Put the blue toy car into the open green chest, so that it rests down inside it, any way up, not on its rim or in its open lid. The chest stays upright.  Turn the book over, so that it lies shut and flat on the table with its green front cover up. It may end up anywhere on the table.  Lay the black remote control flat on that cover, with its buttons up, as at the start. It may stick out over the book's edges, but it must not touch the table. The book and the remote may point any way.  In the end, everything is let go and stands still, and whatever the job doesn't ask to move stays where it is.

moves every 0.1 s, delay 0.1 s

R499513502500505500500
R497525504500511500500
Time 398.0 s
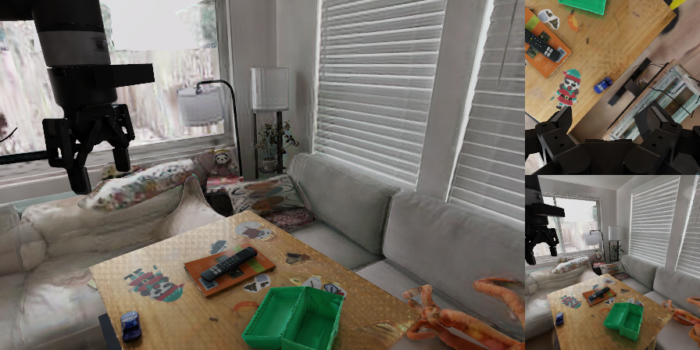C520 R442544356502600500482500402085

R495547507500520500491
R492565509500527501491
R490581511500533501486
R489591512500537501486
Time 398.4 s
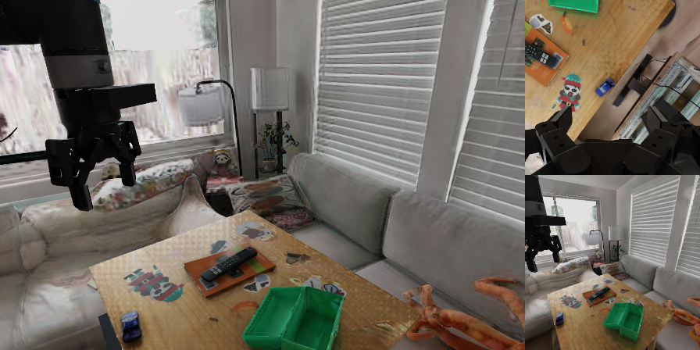C520 R442552357502600500468500405081

R488597513500539501488
R487600513500541501489
R486600514500541501487
R485600514501541501488
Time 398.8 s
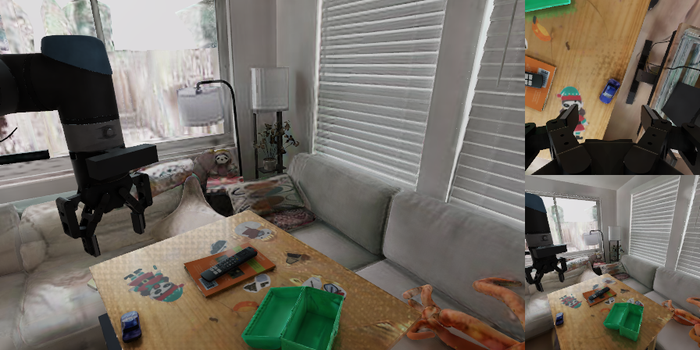C520 R439577361501600500437501423065

R486592512501538501490
R487584511500534501491
R489566508500527501495
R490551507500520501500
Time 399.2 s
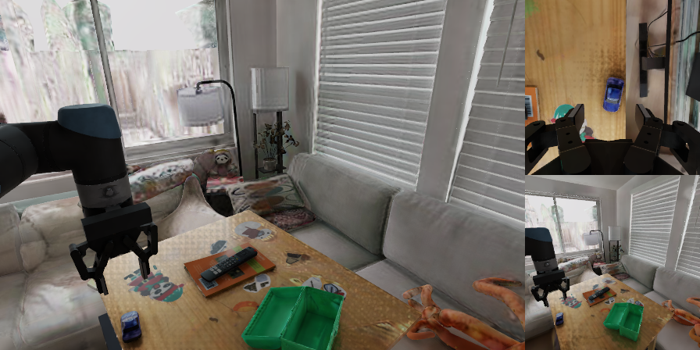C520 R437597364501600500418501443057

R492533504500513501500
R494520502500508501500
R495512501500504501500
R496507500
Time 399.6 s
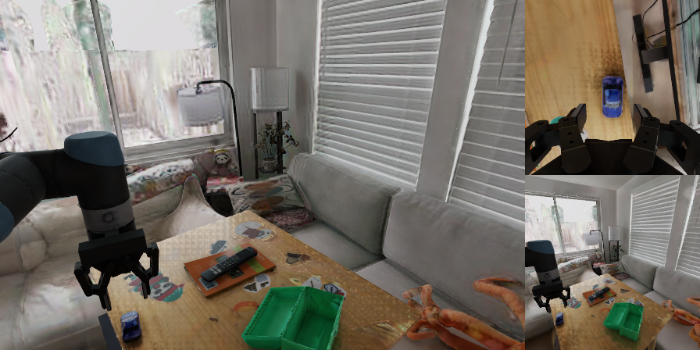C520 R436606365501600500411501455054

R497504500
R497503500
R497502500
R498501500
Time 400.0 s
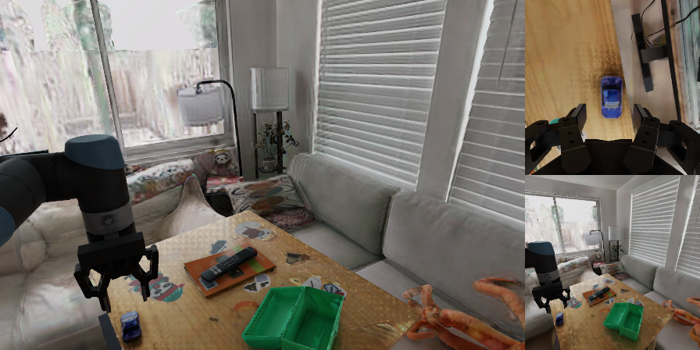C520 R436607365500600500410500456054

hold
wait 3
R500510500
R501520499
R501527499
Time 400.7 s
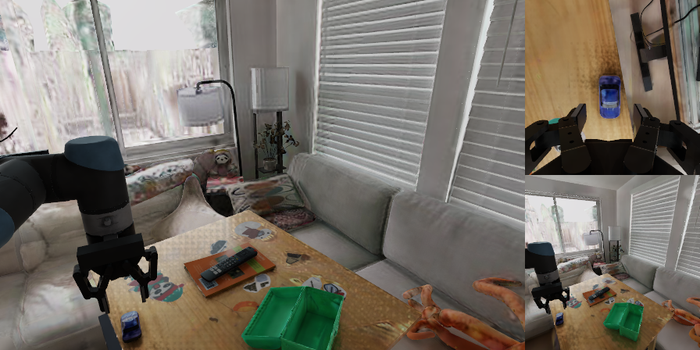C520 R435608365500600500410500456054

R501530499
R501529499
R501528499
R501521499
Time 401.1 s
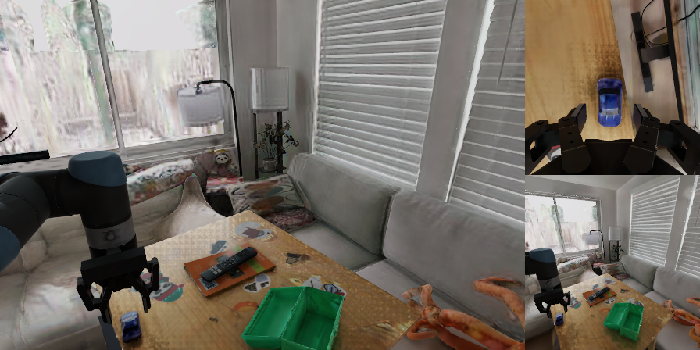C520 R435614365500600500410500455054

R501514499
R501508499
R501504499
R501502499
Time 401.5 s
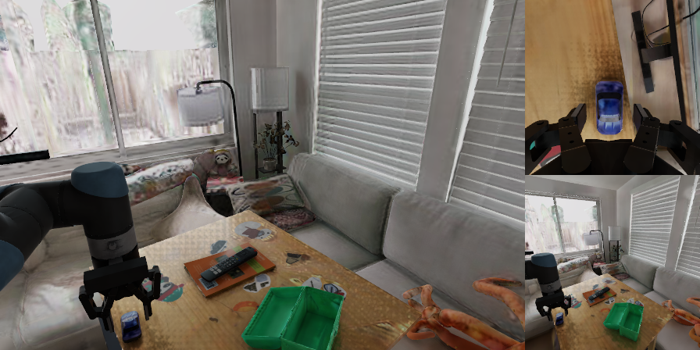C520 R435618365500600500411500455054

hold
hold
hold
hold
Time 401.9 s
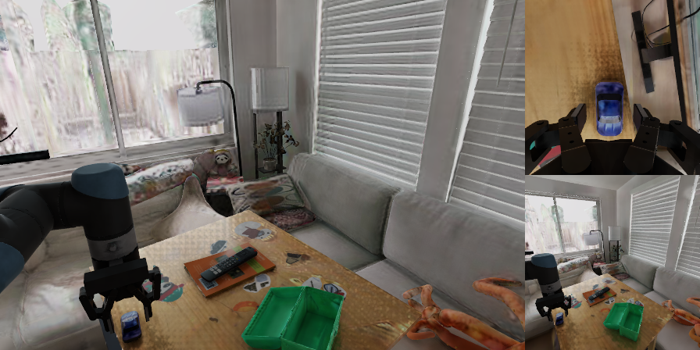C520 R435619365500600500410500456054

hold
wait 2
R500499500500500500460
R500499500500500500460
R500499500500500500460
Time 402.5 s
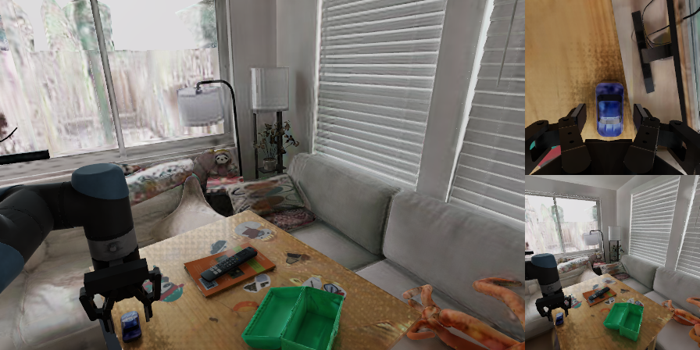C520 R435619365500600500410500456054

hold
R500500500500500500460
R500500500500500500470
R500500500500500500470
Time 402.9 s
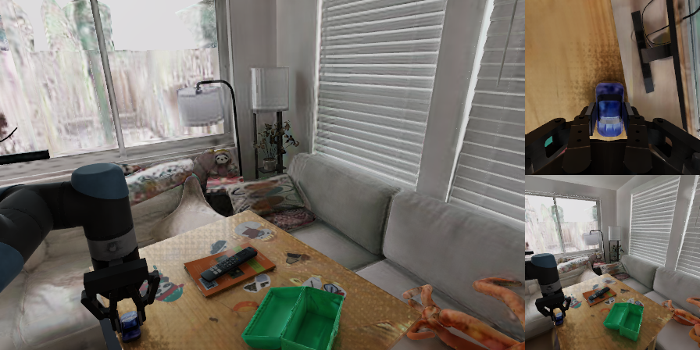C520 R435619364500600500410500456030

R500500500500500500470
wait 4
R502484500
R503469500
R524458499500506500490
R544452497500513500490
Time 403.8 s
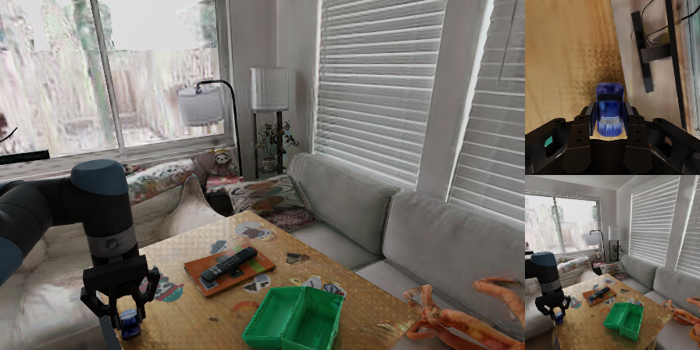C520 R436616364500600500410500456030

R568459495500520500490
R585467494500525500490
R597476492500528500490
R603482492500530500490
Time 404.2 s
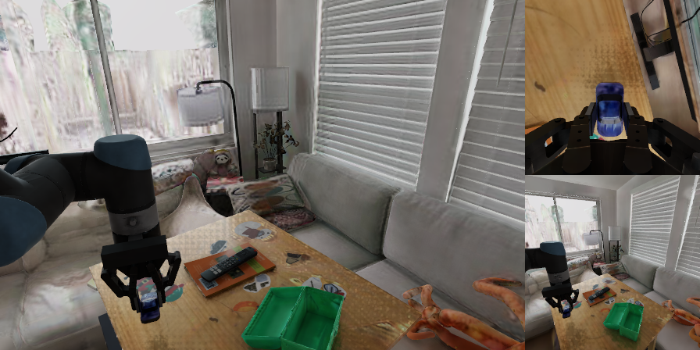C520 R449606364500600500405500469030

R606486491500531500490
R608488491500532500490
R608489491500532500490
R608490491500532500490
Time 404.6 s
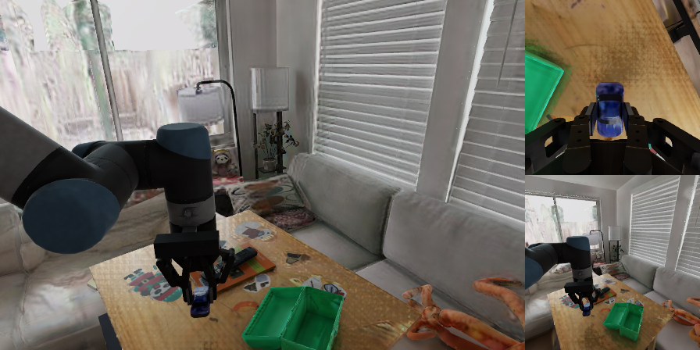C520 R474602362500600500400500494030

R608490491500532500490
R608490492500531500490
R598491492500529500490
R589492493500526500490
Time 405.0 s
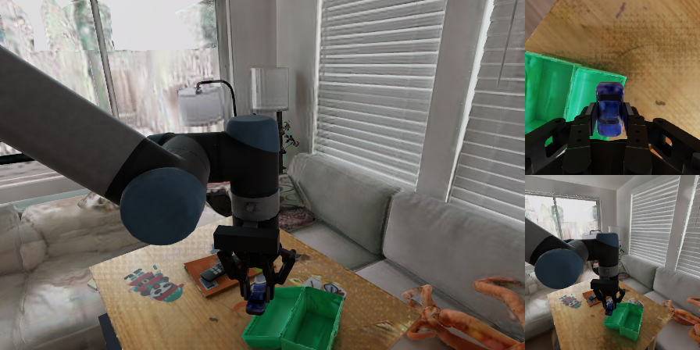C520 R500599360500600500402500520030

R568495495500520500490
R551497496500515500490
R532499497500509500490
R519500498500506501490
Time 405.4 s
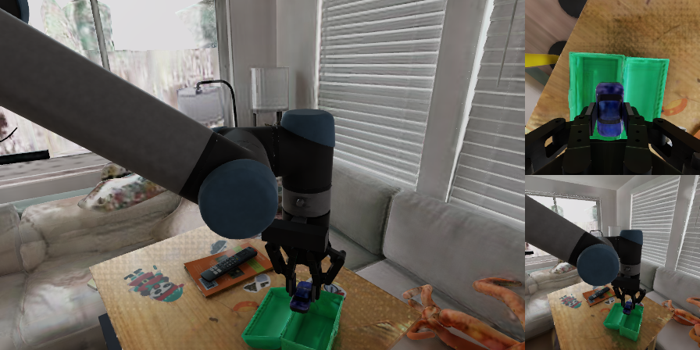C520 R519597359500600500408500538030

R510501499500503501490
R505501499
R503501500
R502501500
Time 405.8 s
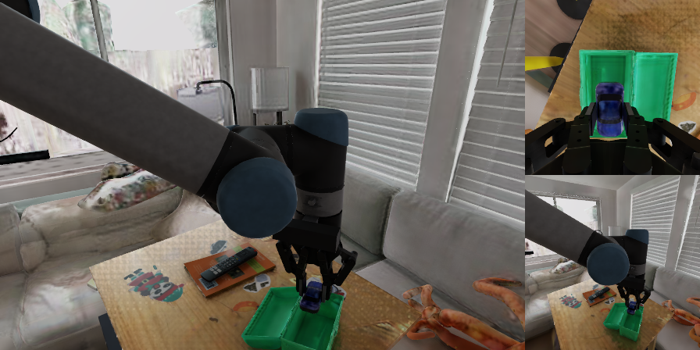C520 R521597358500600500409500540030

hold
hold
hold
hold
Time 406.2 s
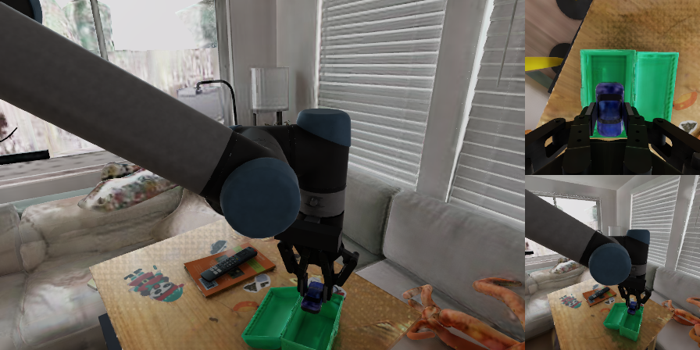C520 R522597358499600500409499541030

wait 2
R501513498
R502526495500502500490
R502536495
R501541496
R500539497
R499534499
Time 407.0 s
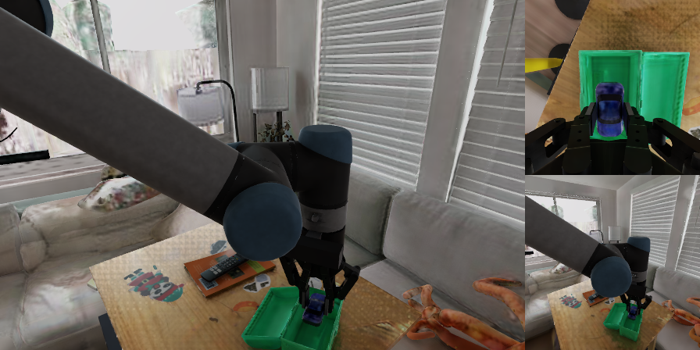C520 R523604357499600500409500542030

R499524499
R499516500
R499508500500500500514
R498503500500500500505
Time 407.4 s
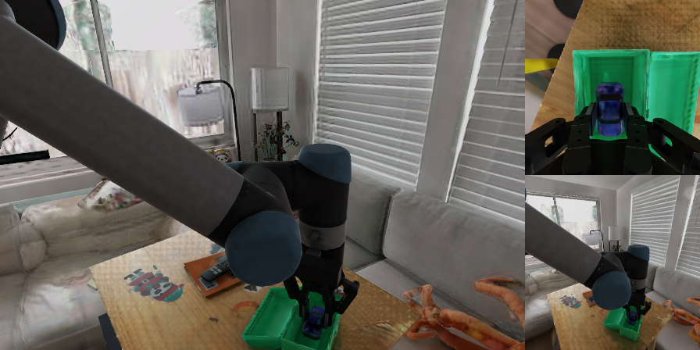C520 R523610357500600500409500542030

R498501500500500500505
R498501500500500500505
hold
hold
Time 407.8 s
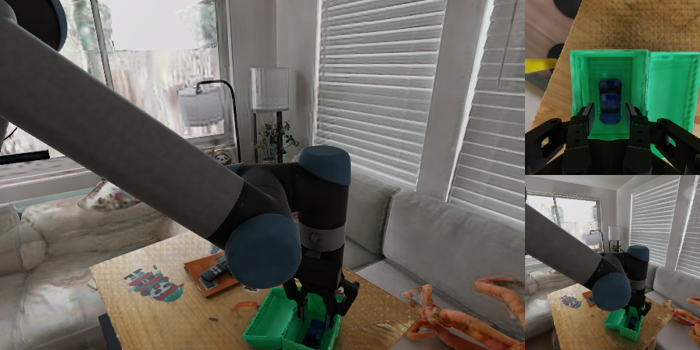C520 R523611357500600500409500542036

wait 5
R499485501
R499472502
R487464516500503500500
R475459530500505500500
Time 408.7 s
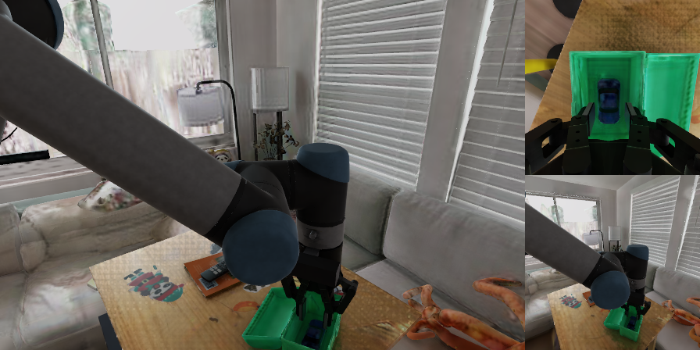C520 R522609357499600500409499542035

R461470547500509499507
R449483560500511499507
R442495569500513500511
R437503573500513500511
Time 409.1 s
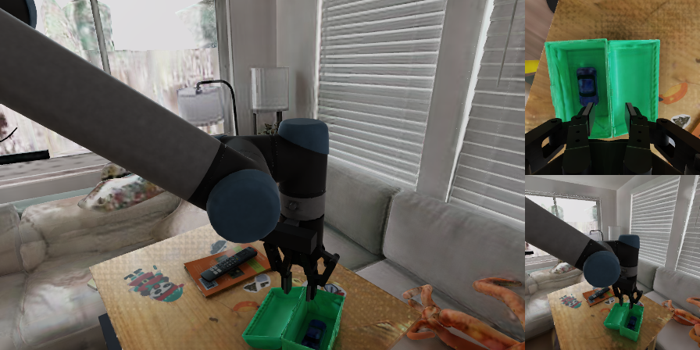C520 R514601366500600500412500548038

R435507576500514500509
R434509576500514500508
R434510576500514500509
R434510576500514500508
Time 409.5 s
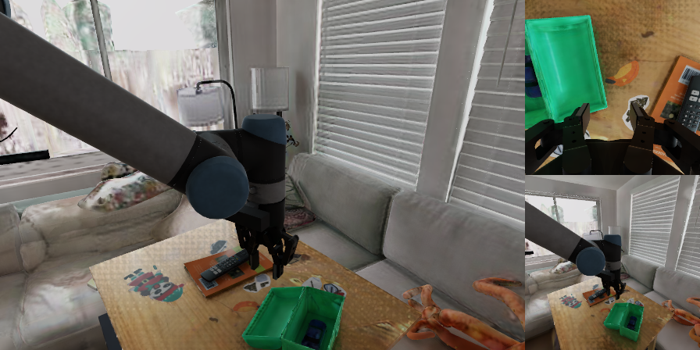C520 R499603384499600500419500558048

R440509570500513500507
R446508563500512499506
R457506550500509499500
R468505538500507499500
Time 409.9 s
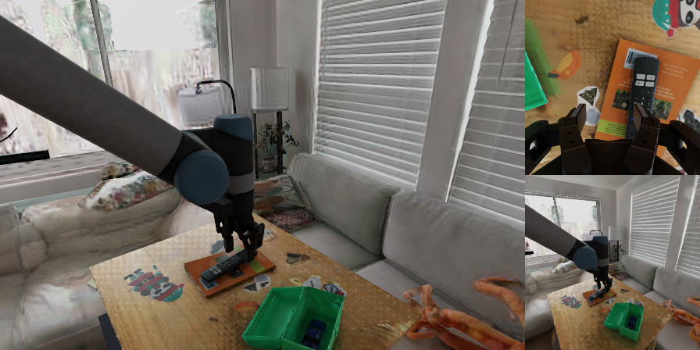C520 R484605401499600500426500567056

R479503525500504500500
R488502515
R493501508
R496501505
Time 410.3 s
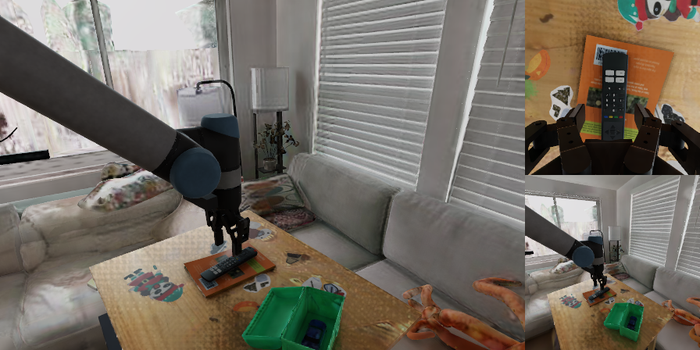C520 R478606407500600500429500570057

R498501503
R499501502
hold
hold
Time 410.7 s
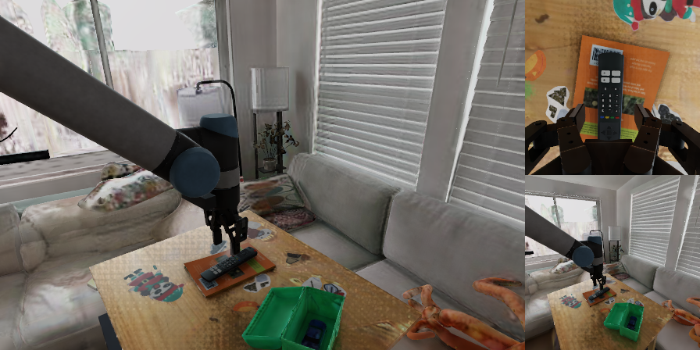C520 R477606408499600500429500571057

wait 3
R501510501500501499500
R502520501500502500500
R501527501
R501531501
R500531500
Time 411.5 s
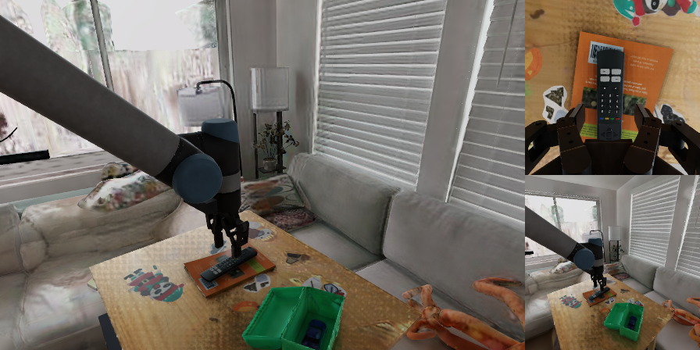C520 R478609409500600500430500571057

R499529500
R499522500
R498515500
R498509499
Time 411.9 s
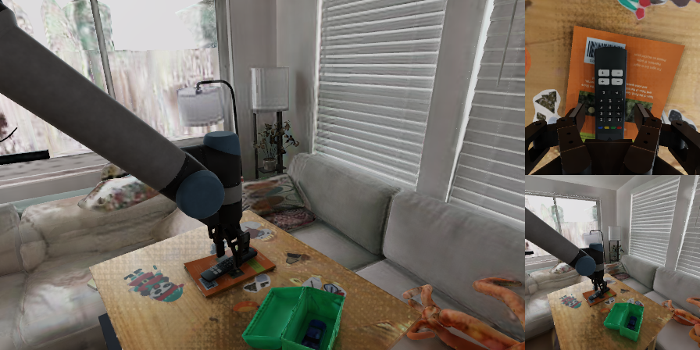C520 R478616409499600500430500572057

R498505499
R498503499
R498502499
hold
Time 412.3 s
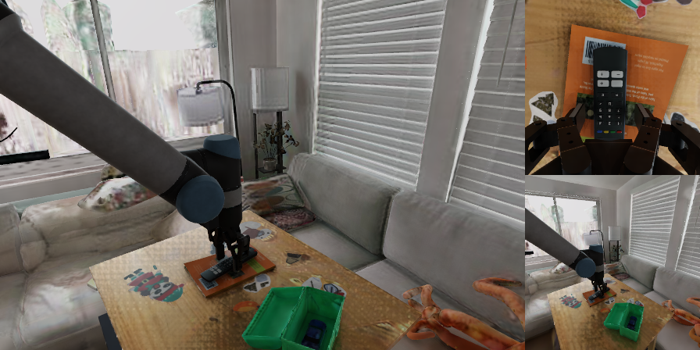C520 R478618409499600500430500572057

hold
hold
hold
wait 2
R501499501500501499460
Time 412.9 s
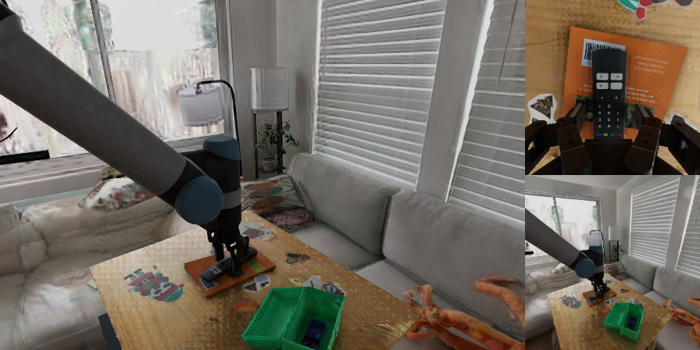C520 R478618409499600500430500572057

R501499501500501499460
R501499500500501499460
hold
R500499500500500500460
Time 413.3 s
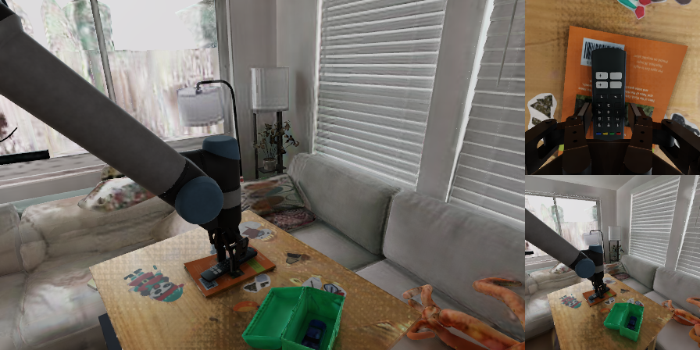C520 R478618409500600500431500572039

R500499500500500500466
R500499500500500500466
R500499500500500500466
hold
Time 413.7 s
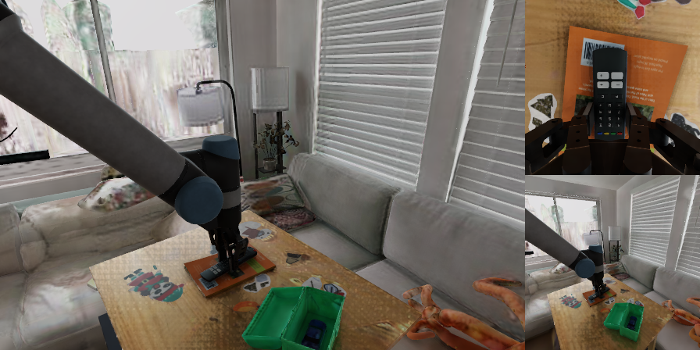C520 R478618409500600500431500572035

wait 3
R501484501
R501469503
R505459517500489500490
R509453531500479500490
R515463553500463500490
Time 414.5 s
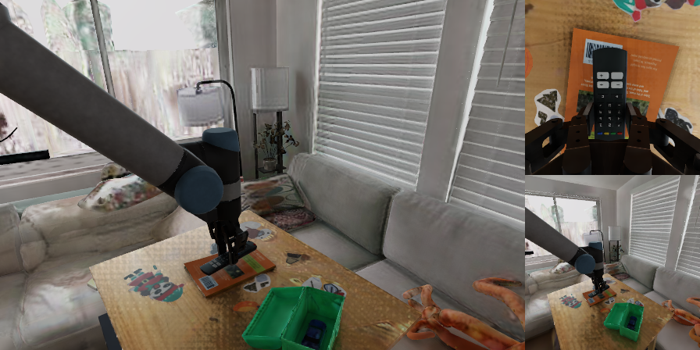C520 R478611411500600500428500569035

R520475571500450500490
R524487586500441500490
R526496595500435500490
R526501599500433500490
